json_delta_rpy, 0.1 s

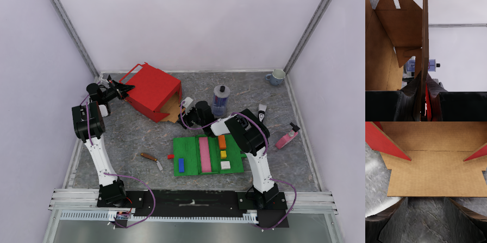R 415 45 20, 52 76 -39, 82 -57 -1, 55. L 539 301 125, 66 -75 -1, -1 -2 100, 2. Camera -153 -5 970, 50 4 -87, 2 -100 -4

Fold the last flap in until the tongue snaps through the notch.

{"right": {"position": {"x": 1.4, "y": 2.7, "z": 6.1}, "rotation": {"roll": 0.1, "pitch": -0.1, "yaw": 0.1}}, "left": {"grip": 0.00}}
